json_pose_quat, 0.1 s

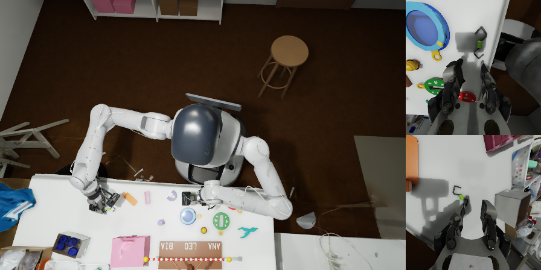R 457 -442 82, 54 26 -80, 84 -10 53, 37. L 258 46 54, 9 -23 -97, -95 -31 -1, 37. Camera 328 77 1340, -31 -8 -95, -25 97 0
{"right": {"position": [0.457, -0.442, 0.082], "rotation": [0.101, 0.680, 0.662, 0.298], "gripper": 0.037}, "left": {"position": [0.258, 0.046, 0.054], "rotation": [0.067, 0.802, -0.585, 0.102], "gripper": 0.037}}

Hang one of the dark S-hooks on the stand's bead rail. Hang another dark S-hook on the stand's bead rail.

{"right": {"position": [0.456, -0.447, 0.077], "rotation": [0.096, 0.670, 0.686, 0.268]}, "left": {"position": [0.248, 0.030, 0.042], "rotation": [0.065, 0.788, -0.606, 0.083]}}
